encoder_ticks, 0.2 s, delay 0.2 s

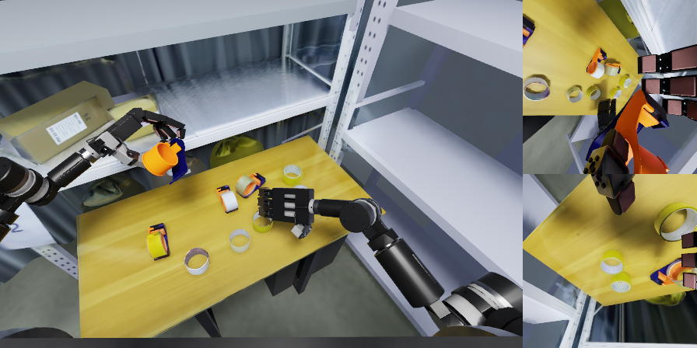R joints 133 -89 -124 -67 -118 -52 91, 609 -132 156, -17 24 -96, 94 35 -8, 106, tips -34 87 164, 36 200 219, 33 226 194, 32 244 162. L joints 35 49 132 78 35 19 54, 653 280 420, -20 -97 15, -89 24 38, 55, tips -36 -93 158, 5 -179 185, -30 -180 147, -34 -184 109. Torso joints 25. Base. Camera 113 -3 932, 67 -1 -75, -1 -100 1
3567,1040,641,1280,703,1461,3085,106,-34,87,164,36,200,219,33,226,194,32,244,162,2447,2607,3549,2938,2444,2259,2661,55,-36,-93,158,5,-179,185,-30,-180,147,-34,-184,109,25,0,0,2048

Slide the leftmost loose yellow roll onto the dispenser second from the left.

3564,1022,613,1318,738,1533,3004,105,-34,87,164,36,200,219,33,226,194,32,244,162,2447,2607,3549,2938,2444,2259,2661,53,-35,-94,158,5,-179,185,-29,-180,147,-34,-184,109,25,0,0,2048
